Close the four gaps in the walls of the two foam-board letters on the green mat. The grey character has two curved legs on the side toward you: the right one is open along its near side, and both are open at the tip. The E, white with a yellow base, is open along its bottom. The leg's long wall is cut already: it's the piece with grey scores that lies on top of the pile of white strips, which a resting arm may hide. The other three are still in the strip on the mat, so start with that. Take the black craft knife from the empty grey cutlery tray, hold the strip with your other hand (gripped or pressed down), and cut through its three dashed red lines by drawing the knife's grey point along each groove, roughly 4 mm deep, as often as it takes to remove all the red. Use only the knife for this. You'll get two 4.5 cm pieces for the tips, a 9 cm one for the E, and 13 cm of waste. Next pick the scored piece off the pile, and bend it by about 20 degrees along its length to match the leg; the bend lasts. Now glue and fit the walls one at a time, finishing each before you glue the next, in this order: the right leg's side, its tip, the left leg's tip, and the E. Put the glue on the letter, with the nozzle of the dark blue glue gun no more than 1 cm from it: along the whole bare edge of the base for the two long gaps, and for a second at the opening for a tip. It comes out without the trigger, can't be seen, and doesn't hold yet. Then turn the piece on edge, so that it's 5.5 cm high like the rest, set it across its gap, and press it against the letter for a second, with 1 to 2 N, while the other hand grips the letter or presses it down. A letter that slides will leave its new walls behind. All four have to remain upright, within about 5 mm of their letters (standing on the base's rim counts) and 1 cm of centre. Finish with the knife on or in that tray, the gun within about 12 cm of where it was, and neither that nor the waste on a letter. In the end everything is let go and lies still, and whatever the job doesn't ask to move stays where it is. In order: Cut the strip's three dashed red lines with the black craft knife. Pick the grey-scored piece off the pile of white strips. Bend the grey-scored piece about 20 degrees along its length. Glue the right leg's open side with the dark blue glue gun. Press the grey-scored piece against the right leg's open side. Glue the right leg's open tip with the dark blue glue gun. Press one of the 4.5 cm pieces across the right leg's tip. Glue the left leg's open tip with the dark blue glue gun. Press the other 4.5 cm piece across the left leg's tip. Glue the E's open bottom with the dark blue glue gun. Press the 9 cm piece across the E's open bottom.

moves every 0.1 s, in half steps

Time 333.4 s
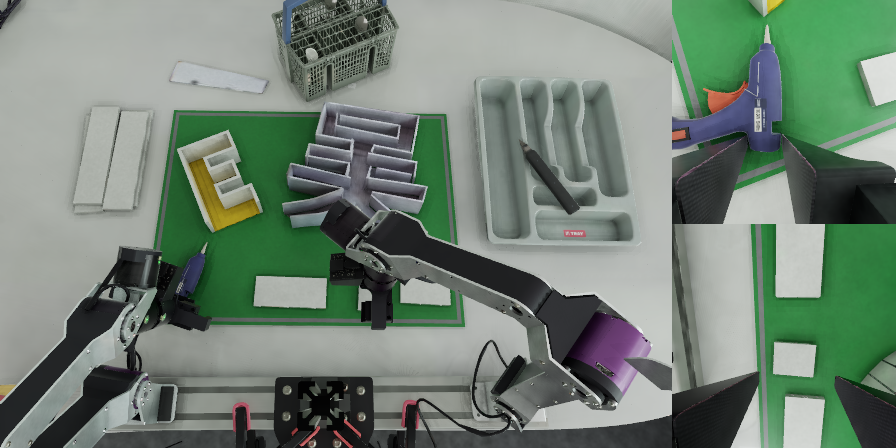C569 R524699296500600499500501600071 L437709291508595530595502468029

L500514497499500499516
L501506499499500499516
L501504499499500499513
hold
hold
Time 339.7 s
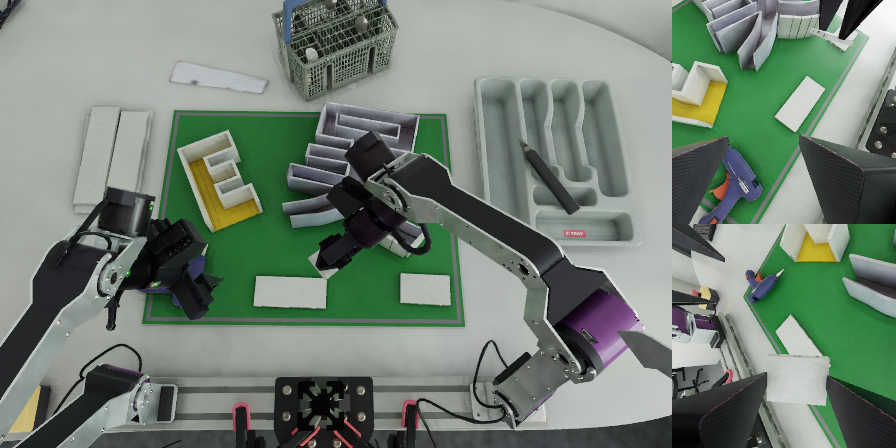C569 R503684302444579475554558561054 L458677300541588525556497417063

R477506511480530517490 L542466523504534493500
R480506511480528517490 L541466524504534493500
R479506510480528517490 L542468525504536493500
R477508511482528516490 L542470523504536493500
R476508510483528517490 L541474521504534493500
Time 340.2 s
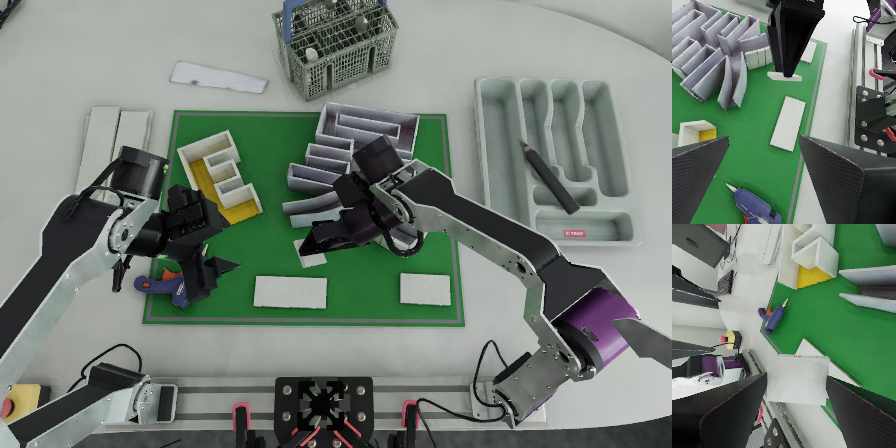C569 R496683305428566480557574537054 L467669304553584515530499405063

R476506510482528518490 L538480521504534493500
R479508507480526517490 L535488518504534493500
R484508504487520513490 L534506514501520496500
R492508500492512508490 L530520510
R493508496493506504490 L527522507
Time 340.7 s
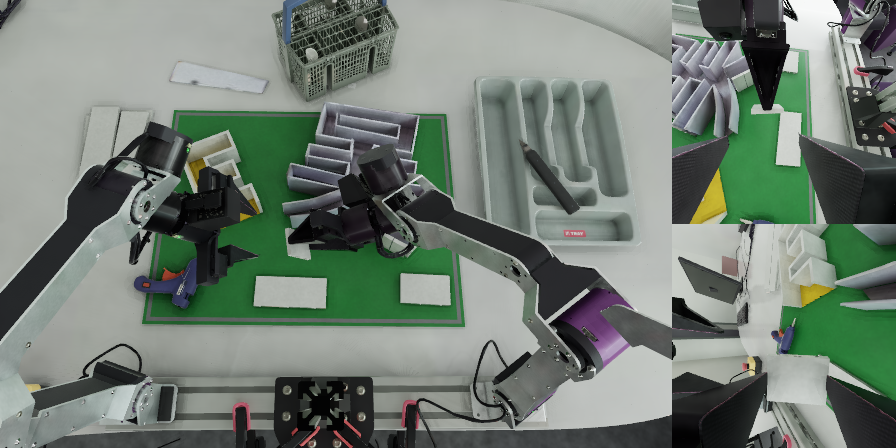C569 R491683309416553489552584514054 L476667308559580507509501400063

R494506497496506504490 L520522503
R494506497496504504490 L516518501
R496506496496504501490 L514516503
R497506497496504501490 L513514504
R497506497497502503490 L511516503
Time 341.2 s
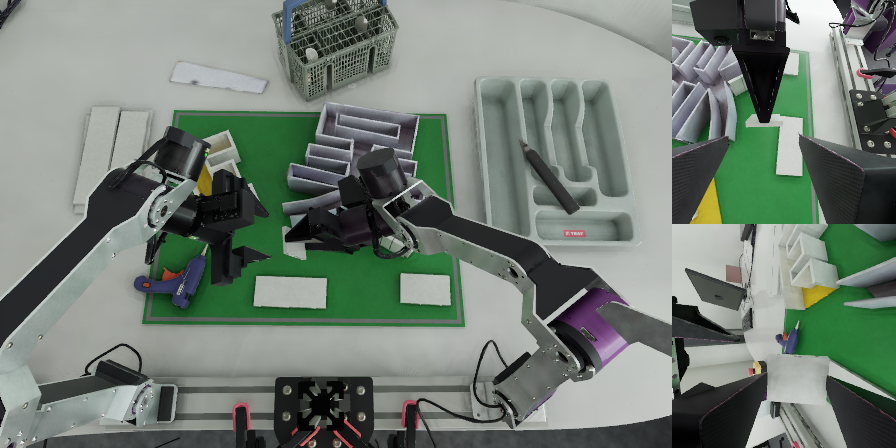C569 R489683309414550491549586509054 L480670308560580506508501400063

R497506497497504503490 L511516503
R497506497 L508514503
R499506496 L504508501
R500506497 L501506501
R501506499 L499504501
R500506497 L499504501
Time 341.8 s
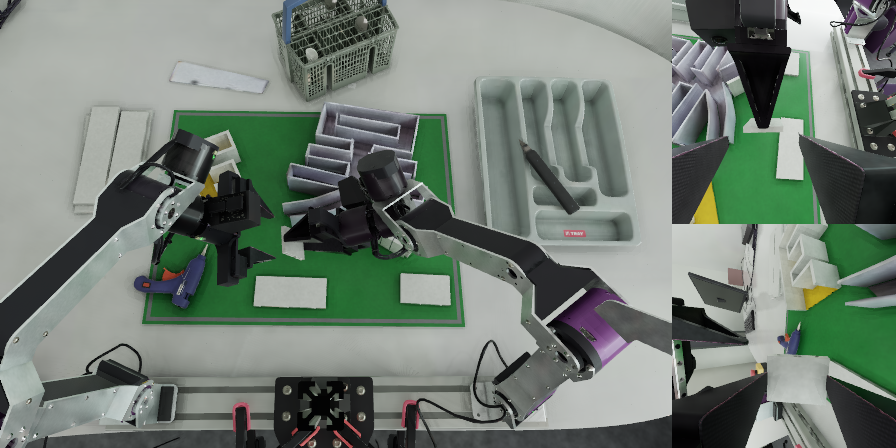C569 R489683309413549492548587507054 L482672308560580505508501400063

R500506497 L499504501
R500506497
hold
hold
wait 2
L516522501
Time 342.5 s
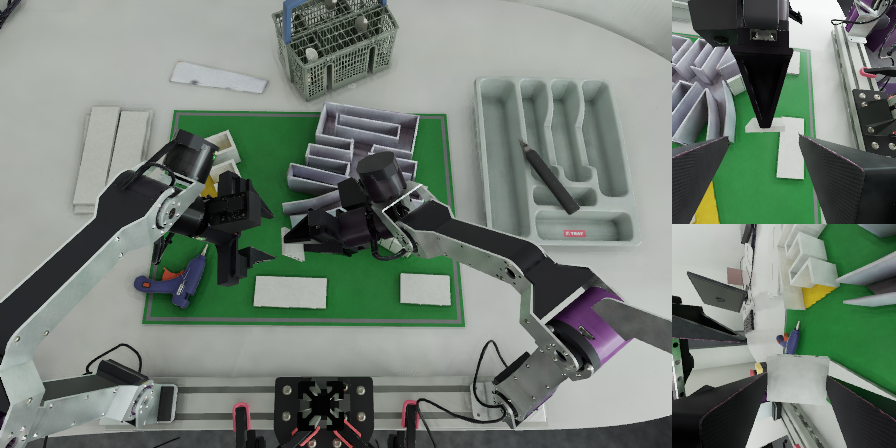C569 R489684309413549492548587507054 L482673309559580506509501400063

L530544504
L527546499
L517534497
L511522500
L511516500
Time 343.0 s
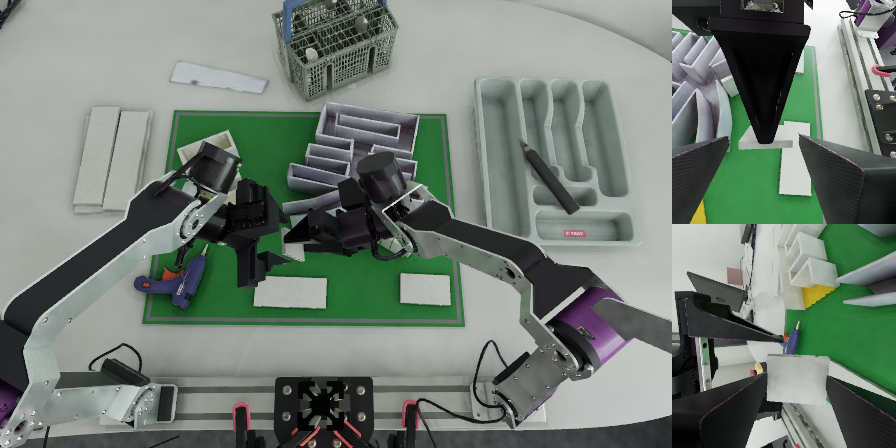C569 R489684308413549492548587507054 L487680309559580506508501400063

L507510499499500501460
L501504499499500501460
L500500500500500500460
L500500500500500500460
L500500500500500500460
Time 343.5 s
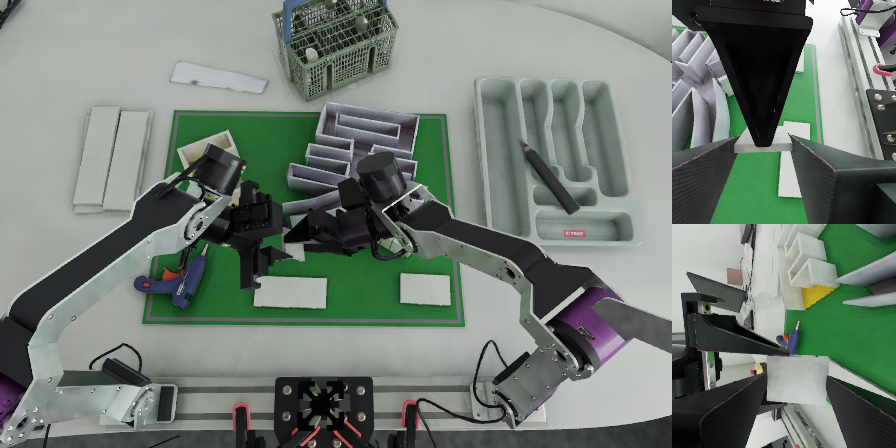C569 R489684309413549492548587507054 L488681309559581505508501400043

L500500500500500500460
R500500500500500500518
R500500500500500500518
R500498500500500500514
hold
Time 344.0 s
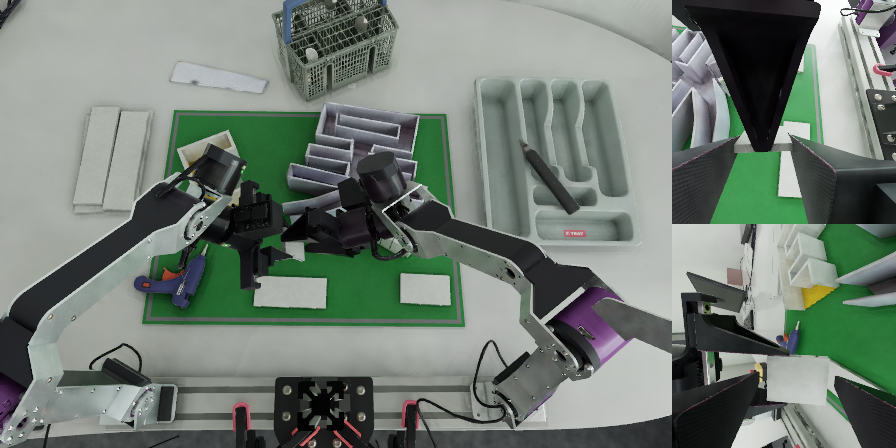C569 R489684309413549492548587507070 L488681309559581505508501400043

hold
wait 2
R518490501
R535480504
R545474511
R544476516
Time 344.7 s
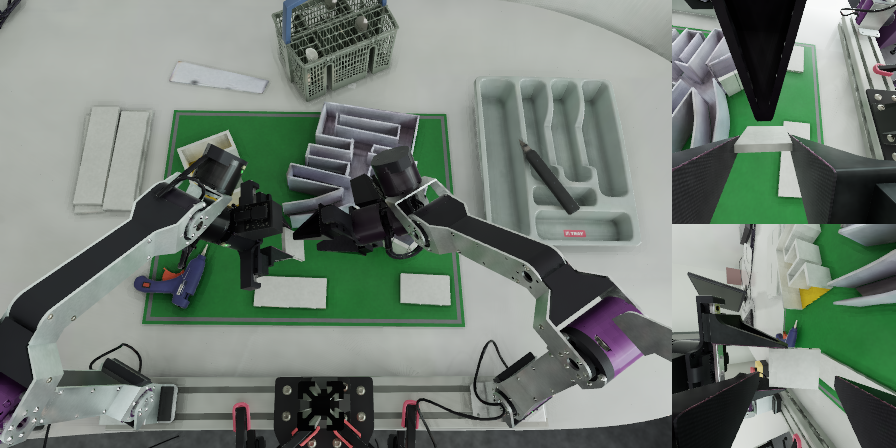C569 R495681309414550491549587506070 L488681309559581505508501400043

R545486531501500487460 L493504516496490510490
R548496545504500473460 L487508533493480521490
R545498565507502467460 L489506540492476525490
R542506571506502466462 L492506540492476525490
R524502549503502480475 L497504525494488514490
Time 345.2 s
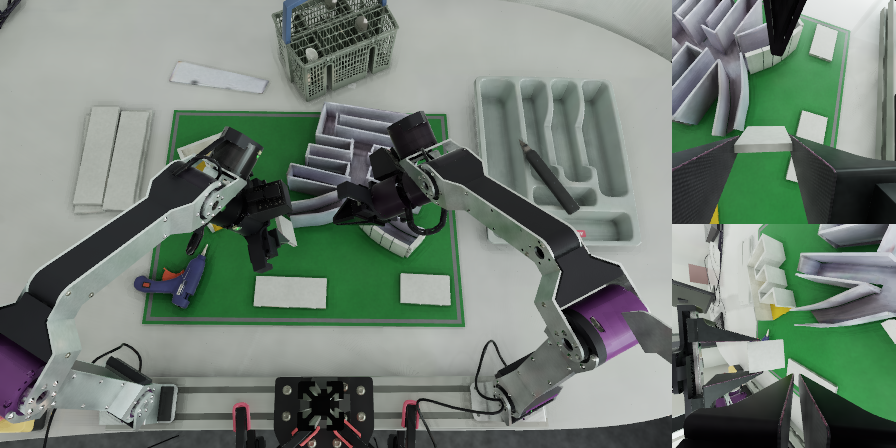C569 R506682318427568492567574509006 L485683316543590510525498403043

R524504547503500480494 L496504524494488514490
R537512557504500470500 L489506531493480521490
R527506547503502480500 L496504524496488516490
R525506548503500480500 L496506524494488514490
R538510555504498470500 L489508531492480523490
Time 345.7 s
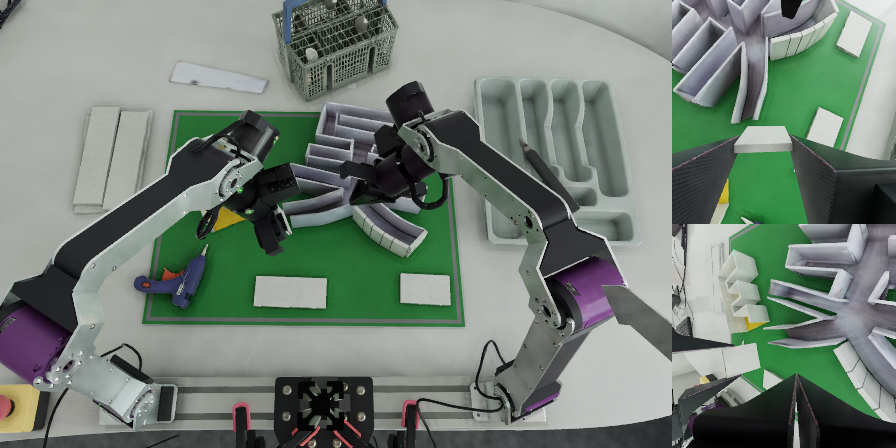C569 R512684328441581493580559510000 L483685322529595510538498407043

R525506545506500480500 L494504525494486514490
R524506547506500480500 L497506525494486514490
R538512555504498470500 L489506531493480521490
R525508542503500480500 L496506524496488516490
R527508547503500480500 L501504510497496506490
